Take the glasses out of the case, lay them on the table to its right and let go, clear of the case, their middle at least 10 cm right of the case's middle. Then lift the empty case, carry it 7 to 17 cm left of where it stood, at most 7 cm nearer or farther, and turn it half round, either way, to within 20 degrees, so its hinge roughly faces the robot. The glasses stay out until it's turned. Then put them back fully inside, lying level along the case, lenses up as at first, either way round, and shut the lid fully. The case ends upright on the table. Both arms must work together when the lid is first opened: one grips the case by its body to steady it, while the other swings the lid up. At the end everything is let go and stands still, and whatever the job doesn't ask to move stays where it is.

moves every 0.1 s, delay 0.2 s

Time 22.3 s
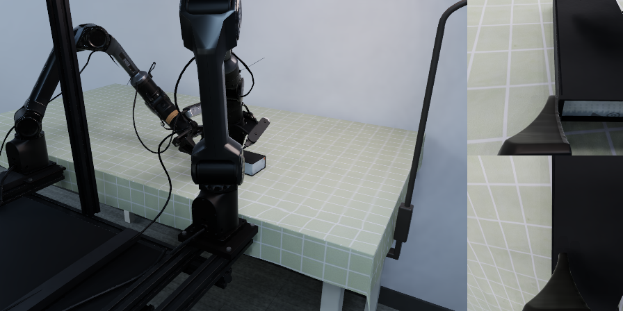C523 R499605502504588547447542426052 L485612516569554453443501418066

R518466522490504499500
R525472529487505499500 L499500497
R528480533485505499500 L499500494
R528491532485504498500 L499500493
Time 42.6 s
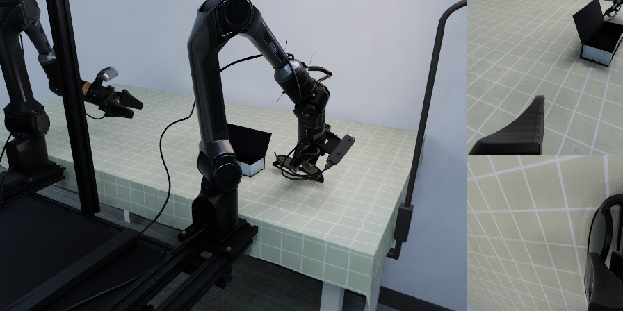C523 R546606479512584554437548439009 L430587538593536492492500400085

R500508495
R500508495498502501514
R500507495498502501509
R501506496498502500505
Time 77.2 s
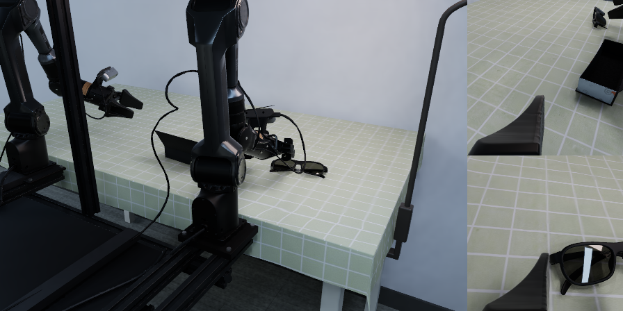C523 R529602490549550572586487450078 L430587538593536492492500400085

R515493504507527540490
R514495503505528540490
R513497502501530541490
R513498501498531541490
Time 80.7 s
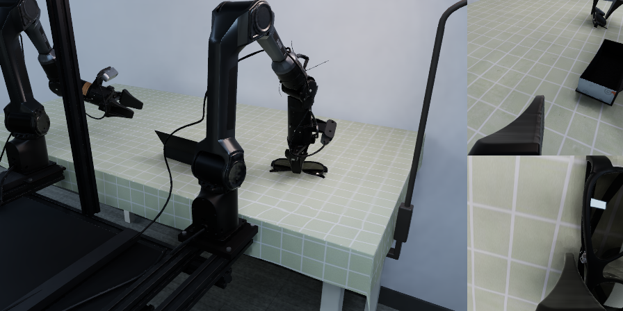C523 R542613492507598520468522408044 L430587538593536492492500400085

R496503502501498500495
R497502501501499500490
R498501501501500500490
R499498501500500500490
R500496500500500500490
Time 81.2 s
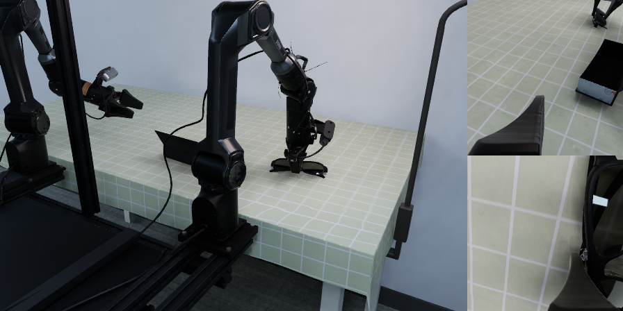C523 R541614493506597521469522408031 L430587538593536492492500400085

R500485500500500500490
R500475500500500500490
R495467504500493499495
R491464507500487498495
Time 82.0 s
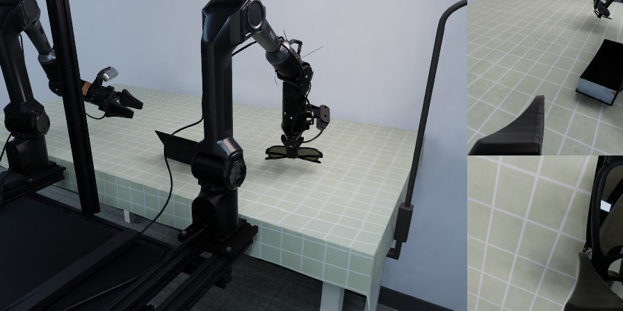C523 R536604496503597523489523403025 L430587538593536492492500400085

R443489527503434495500
R440489527503431495500
R438490524504432496500
R439492521504434496500
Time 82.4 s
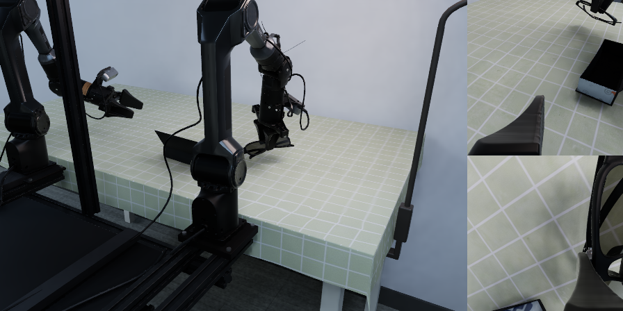C523 R520602504493597522556522420025 L430587538593536492492500400085

R436493518504433498500
R433493517505431498500
R432493514505432500500
R432493510505434500500
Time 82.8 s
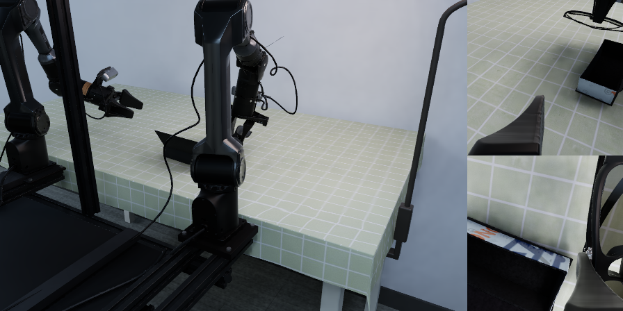C523 R500601511481597516596522482025 L430587538593536492492500400085

R433493507504436501500
R433493505504437502500
R448494502502451502500
R463494500501465502500
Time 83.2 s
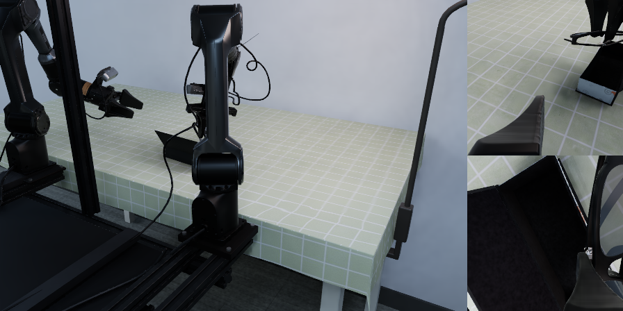C523 R475600517473596502577521561025 L430587538593536492492500400085

R482494499500482501500
R494495500500492501500
R499495499500497500500
R500495500
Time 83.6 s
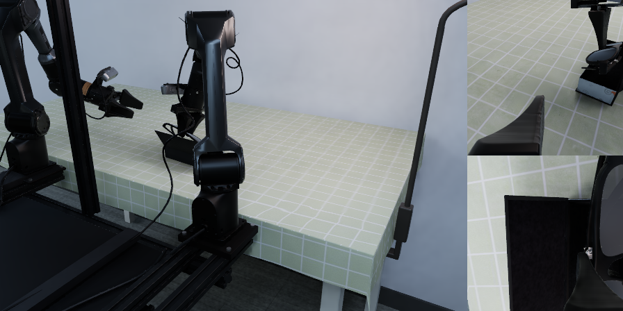C523 R466600517472596495556521580025 L430587538593536492492500400085

R500495500
R500495500
R501497499
R501498499
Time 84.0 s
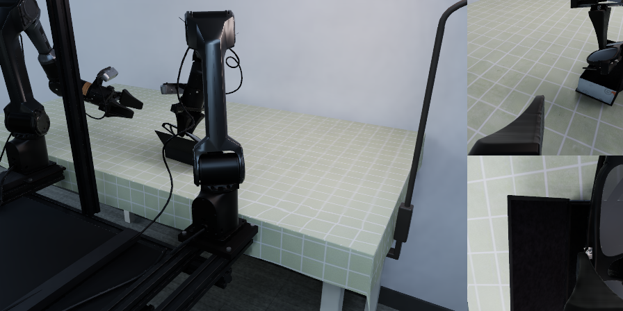C523 R466599517471596494555521581025 L430587538593536492492500400085

hold
hold
hold
hold
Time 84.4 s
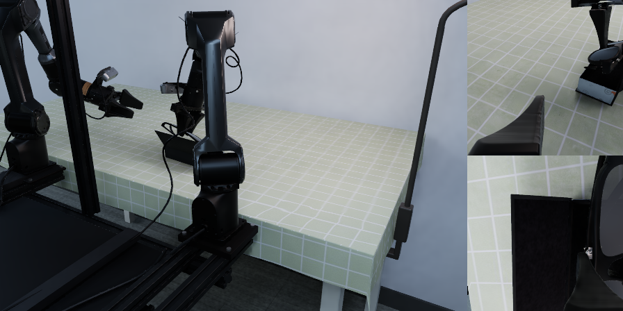C523 R466599517471596494555522581025 L430587538593536492492500400085

R503502496501497501500
R506506491501495502500
R512513487501496502500
R517518487502499503500
R519520490502501502500
R519520491502502502500
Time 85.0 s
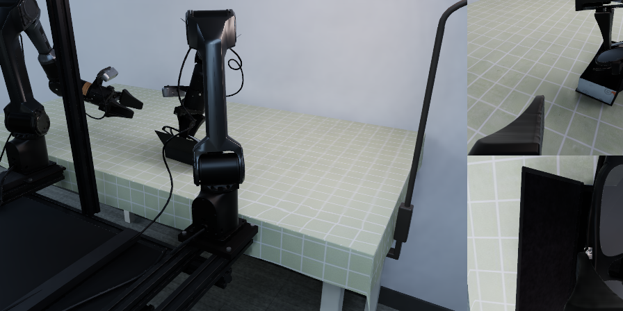C523 R468601513471595491549523584025 L430587538593536492492500400085

R514516495501502499500
R509512497499503496500
R504512500495503491500
R502517499491503486500
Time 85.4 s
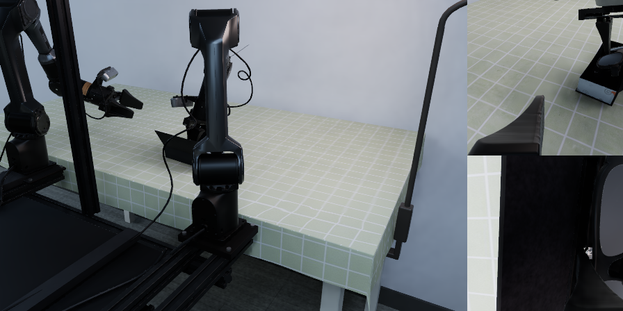C523 R473607510470595492549522584025 L430587538593536492492500400085

R501518500490502485500
R501516498490501487500
R500513498493501492500
R499510498496502496500
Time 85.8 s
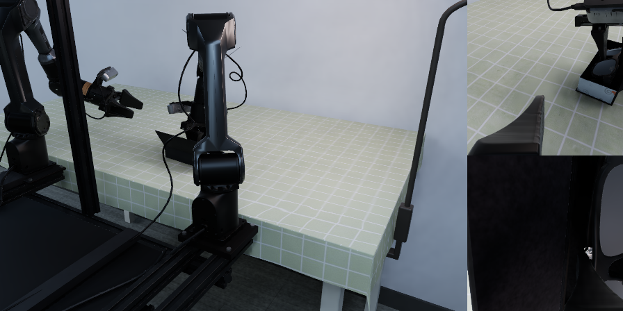C523 R474611511483598486553521582025 L430587538593536492492500400085

R499507498498502498500
R500505499
R500504499
R500504499
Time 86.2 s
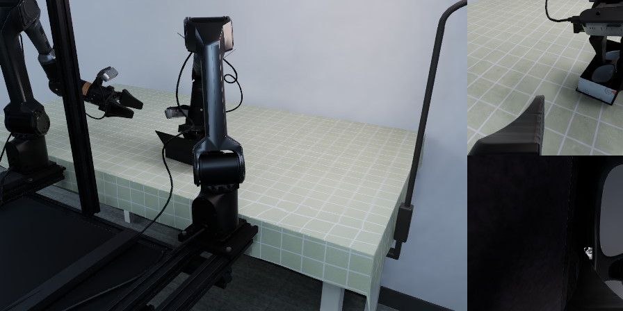C523 R474612511488598482554522581025 L430587538593536492492500400085

R500504499
R500504499
R500504500
R500503500
R500502500
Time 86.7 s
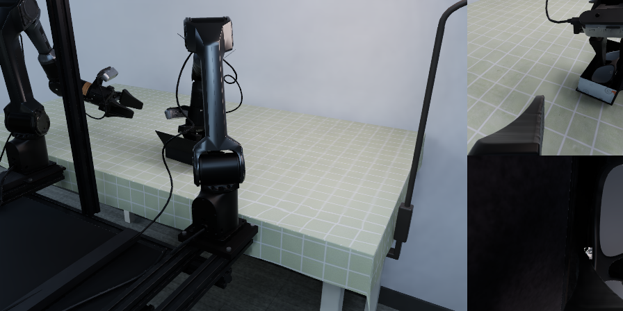C523 R474613510488598482555522581025 L430587538593536492492500400085

R500502500
R500502500
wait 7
R501502499
R501504499
R501504499500500500514
R501505499500500500508
R501505499
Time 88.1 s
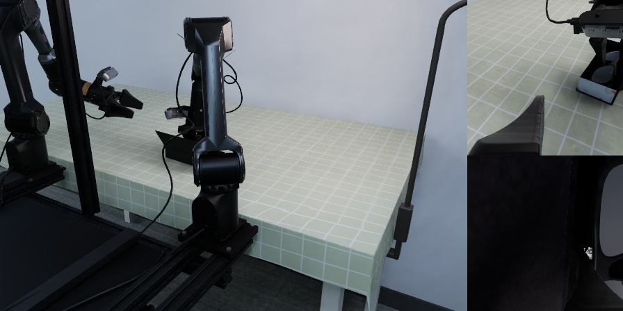C523 R474613510488598481555522581029 L430587538593536492492500400085

R501502500
hold
hold
R501499500
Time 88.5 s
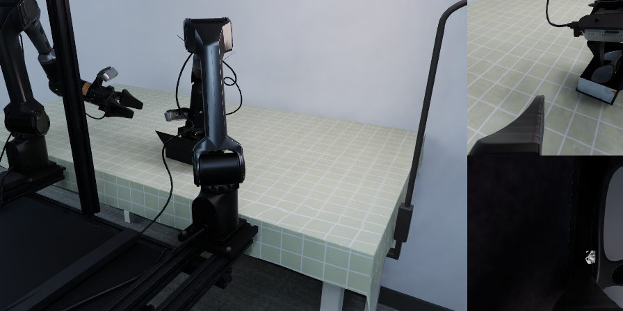C523 R474614510488597481555522580033 L430587538593536492492500400085

R501496501
R501492501
R502488501
R502487502
R502485503
R502485503
R502486503
R502487503
R502488503
R502487503
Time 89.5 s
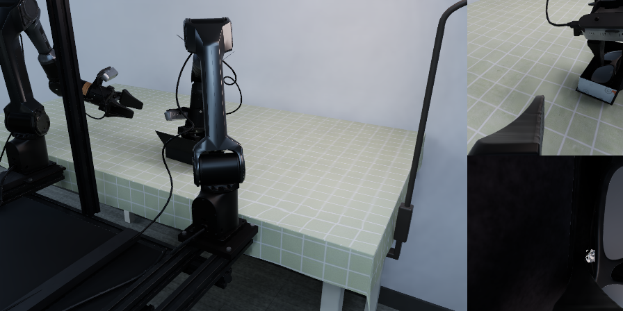C523 R474614510488597480555523580033 L430587538593536492492500400085

R501489502
R501493501
R500497500
hold
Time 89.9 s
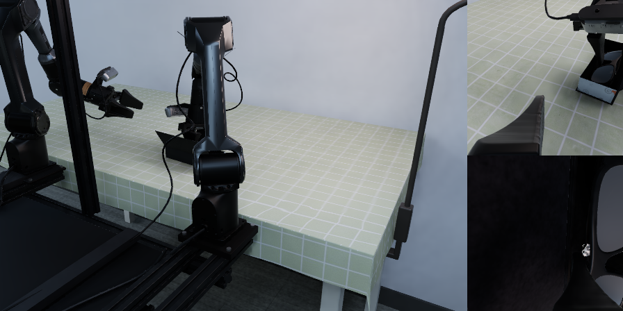C523 R474611511488598481555522581033 L430587538593536492492500400085

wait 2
R500495501
R500490500
R500479501503503500500
R500470501506504501500
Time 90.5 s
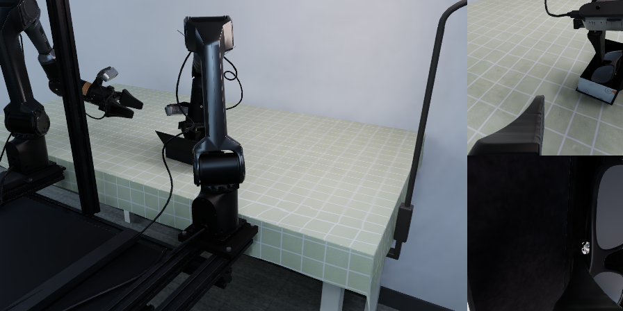C523 R474609511488598482555522581033 L430587538593536492492500400085

R500472501506505501500
R500478500505504501500
R500490499502503500500
R500497499
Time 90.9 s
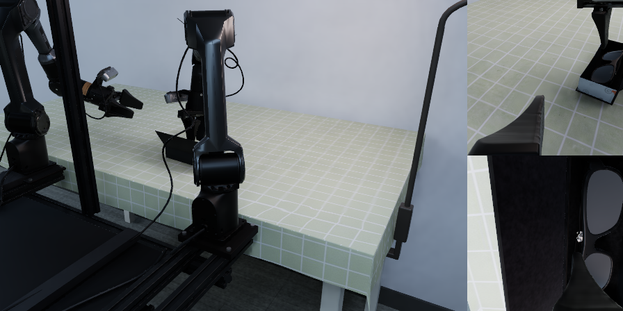C523 R474600512487599489557517581033 L430587538593536492492500400085

R499501498
R499501498
R499501498
R499502498
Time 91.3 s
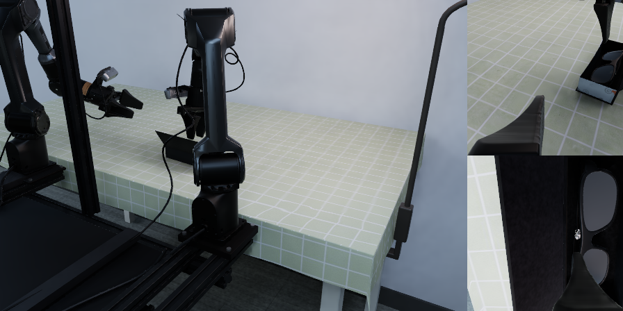C523 R474599512487599490558516580033 L430587538593536492492500400085

R499502499
R499501499
R499501499
R499501499
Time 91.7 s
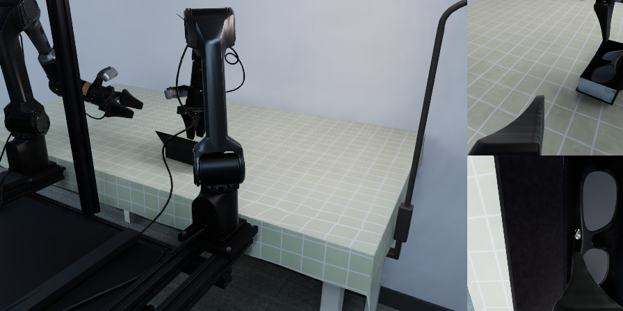C523 R474599511487599490559516579033 L430587538593536492492500400085

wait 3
R495491492503499496500
R490481486506499492500
R485471480510499488500
R483466478513500486500
R481478474515501487500
R479492471516501488500
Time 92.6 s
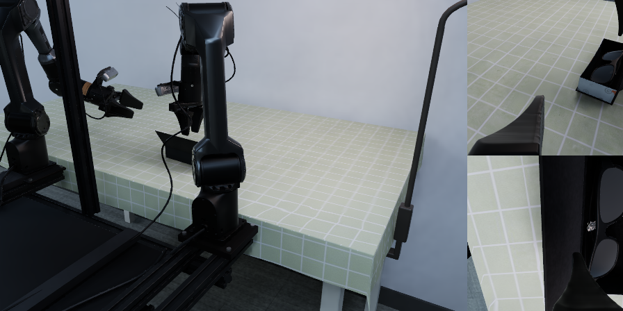C523 R471593506496600496558506581033 L430587538593536492492500400085

R485511480514501491500
R490523493514501493500
R502522512510501496500
R509517524507501499500
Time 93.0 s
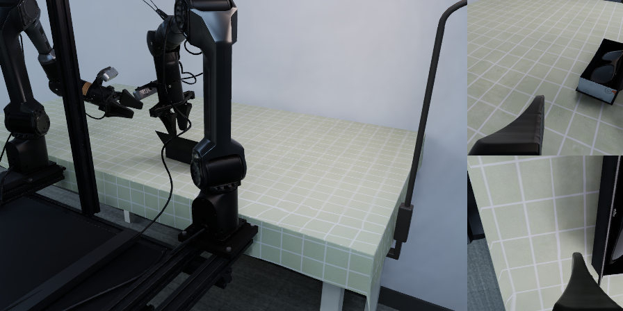C523 R465592495512599510557485580033 L430587538593536492492500400085

R515503533504500500500
R521494537
R522493540503498500500
R523498540
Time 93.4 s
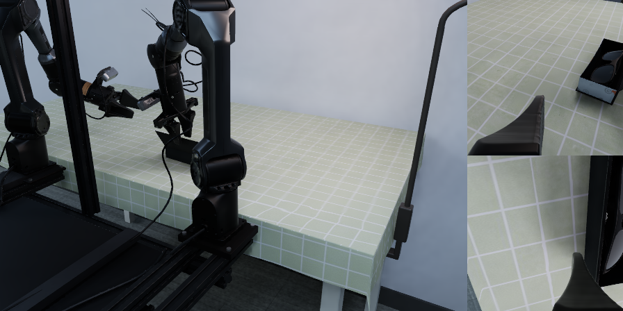C523 R469596501514598514558480579033 L430587538593536492492500400085

R521510535
R519518533
R514522528
R509523524
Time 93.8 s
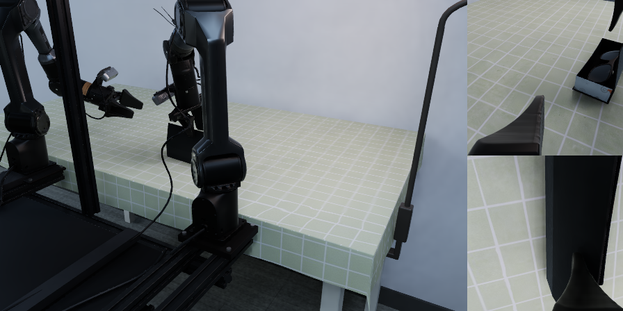C523 R477597512514598515557480579033 L430587538593536492492500400085

R505520518
R502517514
R501512510
R501509507
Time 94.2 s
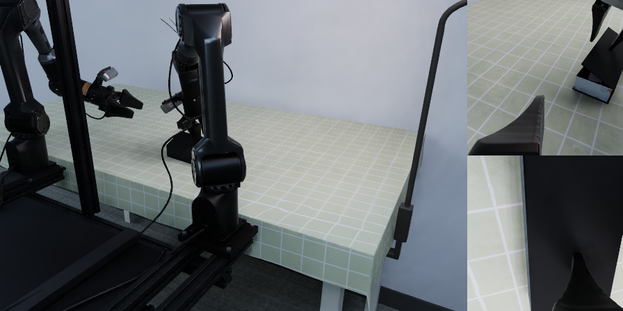C523 R479603517514598515557480579033 L430587538593536492492500400085

R501506505
R501505504
R501497503501500501534
R500489503501500501534
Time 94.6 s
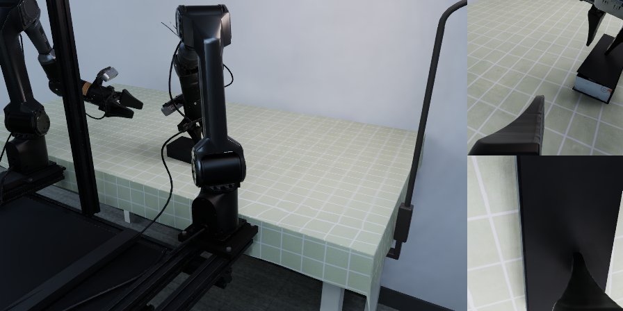C523 R479605518513598516557479579033 L430587538593536492492500400085

R498470499501500501540
R496452496501501501536
R494451495502501501524
R494459495501500501508
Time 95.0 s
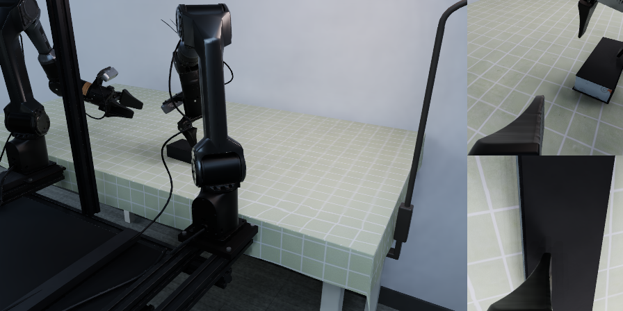C523 R480601517514598515557479579084 L430587538593536492492500400085

R495477497
R496488499
R496494501
R496496503
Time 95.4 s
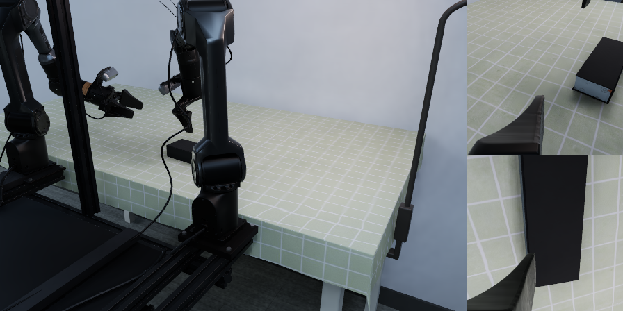C523 R479589515514598515558479579099 L430587538593536492492500400085

R496496504
R497495504
R497496503
R498498502
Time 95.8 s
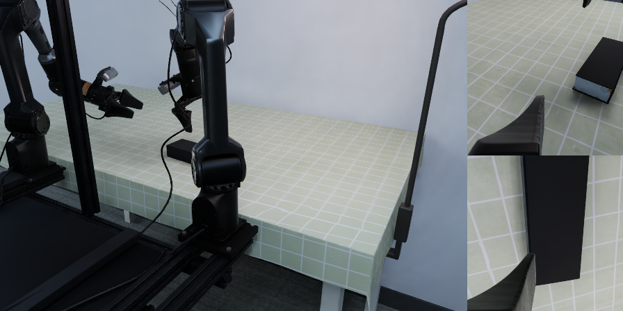C523 R478589515514598516558479579099 L430587538593536492492500400085

hold
hold
hold
hold
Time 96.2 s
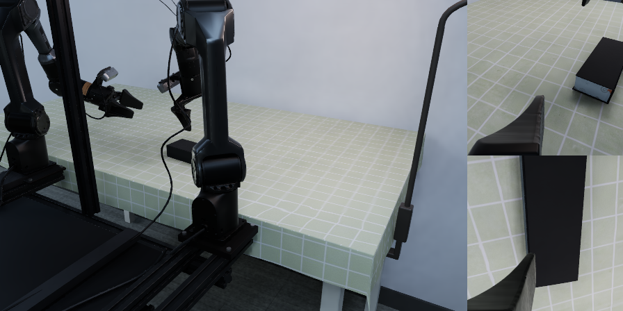C523 R478588516513598516558479579099 L430587538593536492492500400085

hold
hold
hold
hold
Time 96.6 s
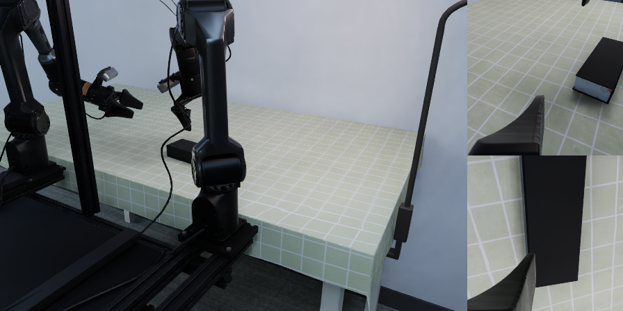C523 R478588516513598516558479579099 L430587538593536492492500400085

hold
hold
hold
hold
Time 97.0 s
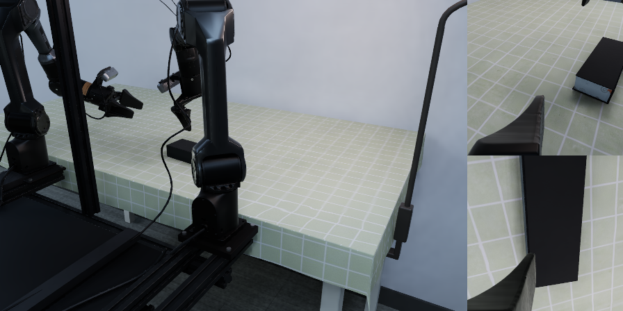C523 R478588516513598516558479579099 L430587538593536492492500400085

hold
hold
hold
hold
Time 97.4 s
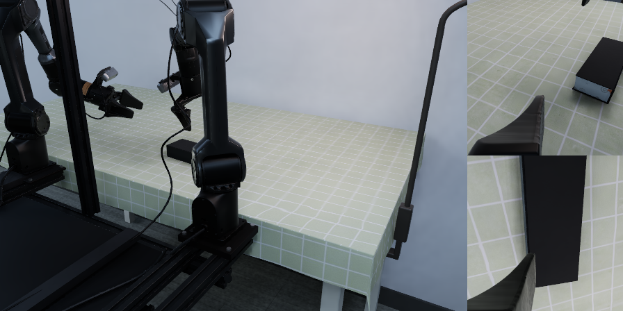C523 R478588516513598516558479579099 L430587538593536492492500400085

done
